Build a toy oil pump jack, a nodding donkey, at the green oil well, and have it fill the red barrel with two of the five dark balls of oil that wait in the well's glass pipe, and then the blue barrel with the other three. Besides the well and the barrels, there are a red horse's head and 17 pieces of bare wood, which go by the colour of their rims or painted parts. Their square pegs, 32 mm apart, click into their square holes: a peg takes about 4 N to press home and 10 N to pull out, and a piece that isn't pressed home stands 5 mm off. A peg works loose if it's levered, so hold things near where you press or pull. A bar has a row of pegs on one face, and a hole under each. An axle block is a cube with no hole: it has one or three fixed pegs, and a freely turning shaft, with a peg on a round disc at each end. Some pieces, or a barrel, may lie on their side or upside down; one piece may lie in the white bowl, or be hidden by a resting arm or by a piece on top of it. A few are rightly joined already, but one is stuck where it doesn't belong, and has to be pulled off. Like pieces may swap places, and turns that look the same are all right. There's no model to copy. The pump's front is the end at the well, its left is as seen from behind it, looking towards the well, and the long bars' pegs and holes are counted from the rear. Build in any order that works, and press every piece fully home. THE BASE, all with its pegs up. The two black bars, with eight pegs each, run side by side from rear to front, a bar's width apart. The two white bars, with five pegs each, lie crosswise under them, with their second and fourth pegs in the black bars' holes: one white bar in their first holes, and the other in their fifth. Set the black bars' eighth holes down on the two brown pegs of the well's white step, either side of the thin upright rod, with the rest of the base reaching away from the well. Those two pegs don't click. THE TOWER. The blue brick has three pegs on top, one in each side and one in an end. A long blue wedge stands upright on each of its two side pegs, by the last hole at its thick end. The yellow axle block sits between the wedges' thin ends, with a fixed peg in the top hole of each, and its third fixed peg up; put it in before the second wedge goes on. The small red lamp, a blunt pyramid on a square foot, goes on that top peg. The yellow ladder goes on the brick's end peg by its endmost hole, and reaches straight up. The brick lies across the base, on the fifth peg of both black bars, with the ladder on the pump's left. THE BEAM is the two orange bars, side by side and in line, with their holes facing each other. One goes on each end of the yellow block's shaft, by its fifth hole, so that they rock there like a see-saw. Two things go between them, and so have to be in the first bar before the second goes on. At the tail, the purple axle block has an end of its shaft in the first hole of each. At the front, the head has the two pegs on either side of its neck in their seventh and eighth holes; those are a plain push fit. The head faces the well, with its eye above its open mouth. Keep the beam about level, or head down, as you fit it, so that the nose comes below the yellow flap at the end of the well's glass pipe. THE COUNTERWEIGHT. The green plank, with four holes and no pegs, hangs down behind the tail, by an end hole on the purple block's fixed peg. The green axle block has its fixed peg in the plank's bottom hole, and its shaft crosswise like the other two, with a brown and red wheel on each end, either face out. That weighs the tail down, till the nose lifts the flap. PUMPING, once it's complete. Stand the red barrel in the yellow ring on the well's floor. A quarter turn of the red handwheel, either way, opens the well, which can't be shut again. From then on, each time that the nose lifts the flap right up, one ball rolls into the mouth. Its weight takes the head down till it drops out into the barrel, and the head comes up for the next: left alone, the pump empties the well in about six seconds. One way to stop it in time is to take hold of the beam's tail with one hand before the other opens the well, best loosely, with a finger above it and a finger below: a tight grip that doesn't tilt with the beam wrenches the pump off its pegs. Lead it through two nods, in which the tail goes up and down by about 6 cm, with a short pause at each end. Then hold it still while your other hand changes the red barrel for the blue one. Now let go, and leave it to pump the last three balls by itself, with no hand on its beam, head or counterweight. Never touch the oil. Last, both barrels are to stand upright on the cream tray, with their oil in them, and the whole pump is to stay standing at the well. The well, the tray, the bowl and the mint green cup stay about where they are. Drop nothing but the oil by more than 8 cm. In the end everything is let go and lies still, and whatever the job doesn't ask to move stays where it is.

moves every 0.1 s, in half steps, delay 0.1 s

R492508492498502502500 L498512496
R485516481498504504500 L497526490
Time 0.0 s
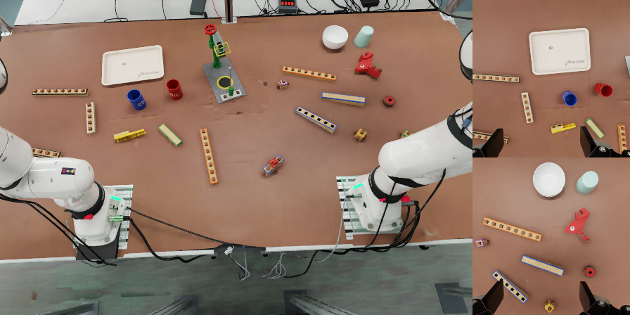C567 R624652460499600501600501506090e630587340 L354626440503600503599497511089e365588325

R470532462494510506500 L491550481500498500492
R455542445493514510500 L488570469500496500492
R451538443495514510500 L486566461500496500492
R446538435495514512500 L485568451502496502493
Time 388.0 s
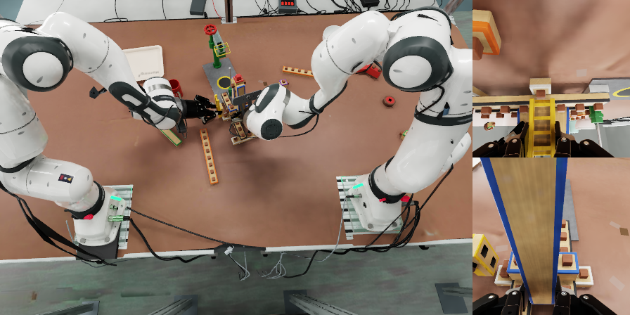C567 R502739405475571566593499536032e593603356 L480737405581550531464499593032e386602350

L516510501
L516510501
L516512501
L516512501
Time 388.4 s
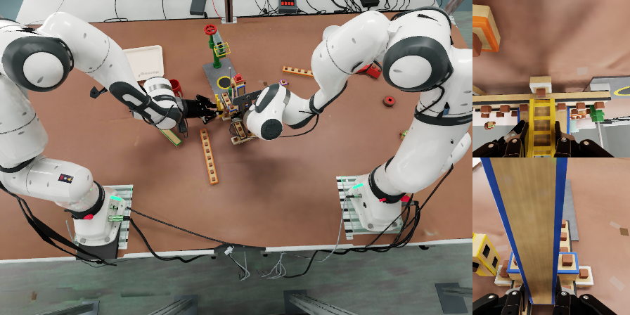C567 R502739405475571566593499536032e593603356 L481737405581550531464499593032e386602350

L516512501
L516512501
L516512501
L516512501
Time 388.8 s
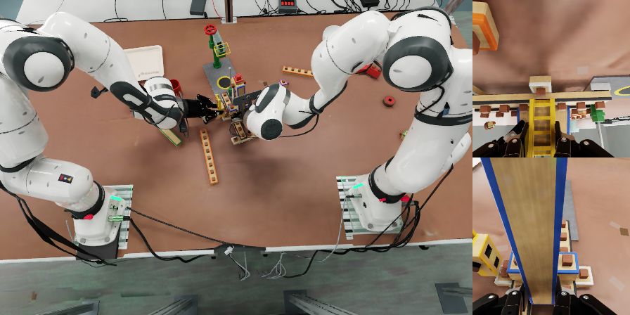C567 R502739405475571566593499536032e593603356 L481737405581550531464499593032e387603351

L516510501
L516510501
L516510501
L516512501
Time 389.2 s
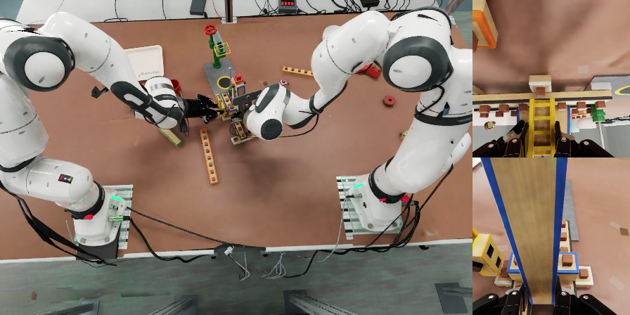C567 R502739405475571566593499536032e593603356 L482737406581550531465499593032e387603351

L516512501
L516512501
L516512501
L516512501
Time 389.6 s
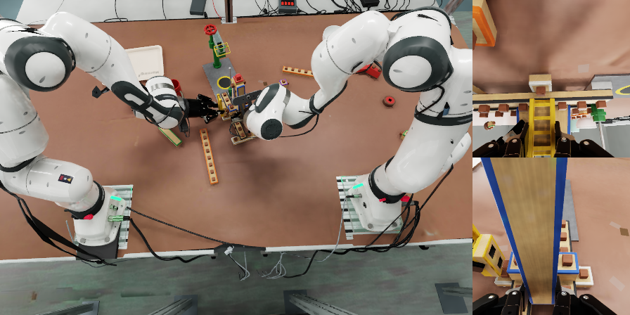C567 R502739405475571566593499536032e593603356 L483737406581550531465499593032e387603351

L516512501
L516512501
L516512501
L516512501
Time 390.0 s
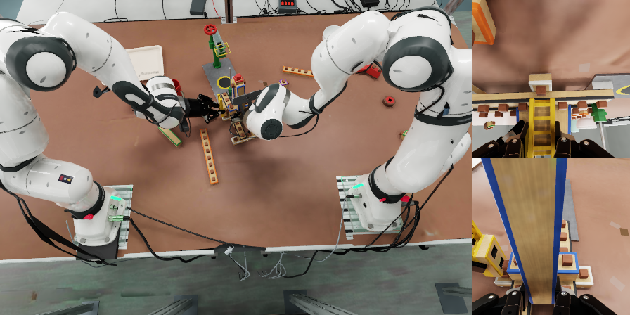C567 R502739405475571566593499536032e593603356 L483737406581550531464499593032e387603351

L514512501
L514512501
L512510501
L512510501
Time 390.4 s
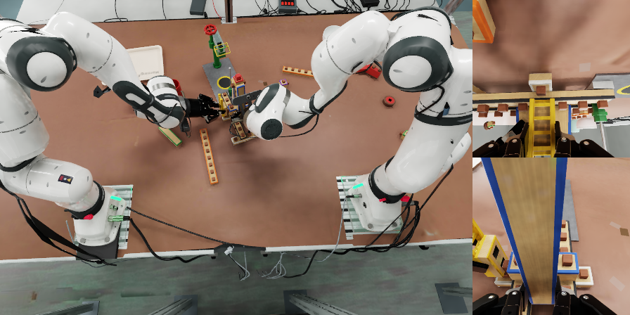C567 R502739405475571566593499536032e593603356 L484737406581550531464499593032e387604352

L512510501
L510506501
L508502500
hold
